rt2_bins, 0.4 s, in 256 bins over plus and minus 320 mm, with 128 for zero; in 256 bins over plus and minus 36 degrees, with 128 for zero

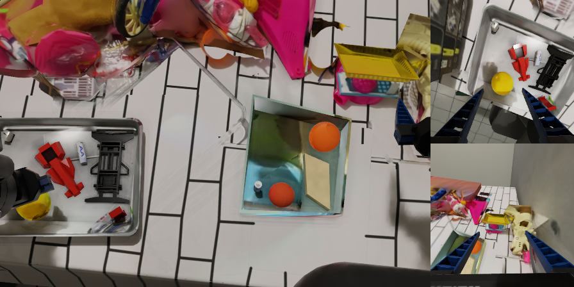R 438 -230 236, 80 10 -59, 13 -99 1, 101. L 252 440 92, 16 7 -98, 44 -90 0, 81. Camera 125 85 1005, 27 3 -96, 10 -100 0

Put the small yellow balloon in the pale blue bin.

0 128 128 128 128 128 128 0 128 128 119 128 128 128 48
